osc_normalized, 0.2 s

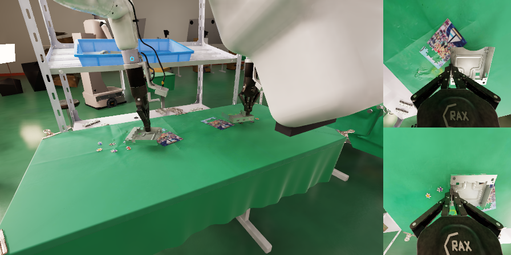R 334 -294 51, -8 2 -100, 14 99 1, 2. L 389 195 50, -5 -11 -99, -87 50 -1, 2. Camera -345 385 381, 81 -43 -40, -47 -88 0

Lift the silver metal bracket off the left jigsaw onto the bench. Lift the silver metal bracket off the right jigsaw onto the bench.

[-0.066, -0.153, -0.012, 0.019, 0.005, 0.206, 1.00, -0.070, 0.167, -0.010, 0.000, 0.000, 0.000, 1.00]
